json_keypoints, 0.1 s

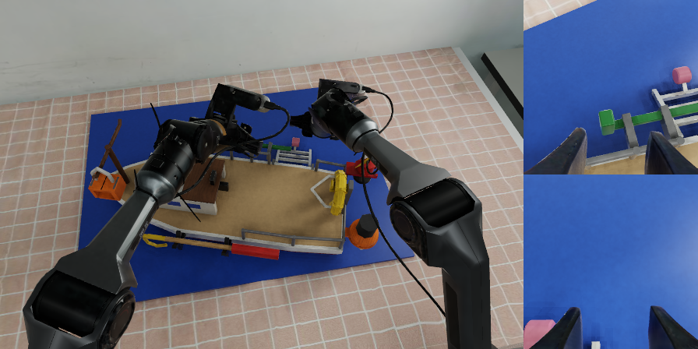R 545 -220 78, 46 -16 -87, -33 -94 0, 35. L 501 -23 172, 57 -40 -72, -58 -82 0, 32. Camera 14 24 779, 53 -10 -84, -19 -98 0
{"right": {"points": [490.1, -200.7, 182.8, 554.4, -193.9, 78.1, 536.2, -245.6, 77.9]}, "left": {"points": [433.4, 25.0, 258.5, 486.3, -44.3, 172.2, 516.1, -2.2, 172.0]}}

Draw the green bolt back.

{"right": {"points": [490.0, -200.7, 182.6, 554.4, -193.4, 77.9, 535.9, -246.0, 77.7]}, "left": {"points": [471.8, 21.3, 235.9, 515.6, -55.2, 150.4, 551.7, -17.2, 150.9]}}
